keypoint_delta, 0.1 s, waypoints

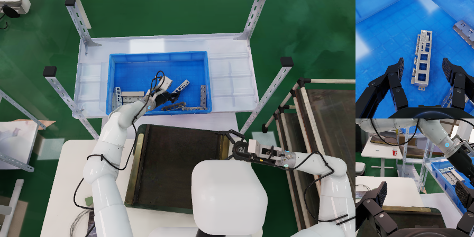R 125 824 332, -97 9 23, 21 -18 96, 99. L -21 967 711, 47 52 71, 79 10 -60, 60. Camera 1363, -1 88 48, 100 1 0

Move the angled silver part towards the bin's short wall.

L500502504501501501492499504
